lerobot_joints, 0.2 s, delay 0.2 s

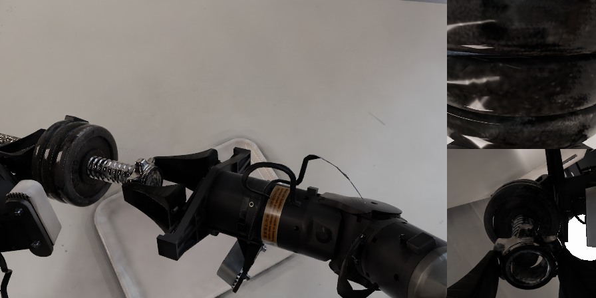R joints 28 101 -52 -57 -47 -118, 294 81 193, 25 94 -24, -83 34 44, 46. L joints -5 85 -15 22 -51 62, 343 222 148, 90 -31 -30, -36 -16 -92, 23. Camera 92 -18 647, 48 5 -88, 11 -99 0
{"right_j1.pos": 28.3, "right_j2.pos": 101.5, "right_j3.pos": -52.2, "right_j4.pos": -56.7, "right_j5.pos": -46.9, "right_j6.pos": -117.6, "right_grip.pos": 46, "left_j1.pos": -4.7, "left_j2.pos": 84.6, "left_j3.pos": -14.8, "left_j4.pos": 21.8, "left_j5.pos": -51.5, "left_j6.pos": 61.9, "left_grip.pos": 23}

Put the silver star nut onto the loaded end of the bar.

{"right_j1.pos": 27.7, "right_j2.pos": 100.1, "right_j3.pos": -50.8, "right_j4.pos": -57.0, "right_j5.pos": -47.4, "right_j6.pos": -118.4, "right_grip.pos": 34, "left_j1.pos": -4.4, "left_j2.pos": 84.0, "left_j3.pos": -15.0, "left_j4.pos": 23.3, "left_j5.pos": -56.7, "left_j6.pos": 60.7, "left_grip.pos": 0}
